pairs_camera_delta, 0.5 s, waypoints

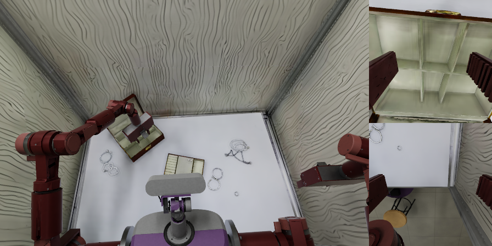R 459 215 713, 0 47 88, 100 -4 3, 92. L -237 79 1151, 1 48 88, -70 63 -34, 70. Camera 1142, -1 -49 -87

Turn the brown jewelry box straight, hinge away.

R: position x=+0 y=-2 z=+0 rotation rx=-0.1 ry=+0.0 rz=+0.0 | L: position x=+16 y=+12 z=+33 rotation rx=+0.0 ry=+0.1 rz=+0.1 grip=-41
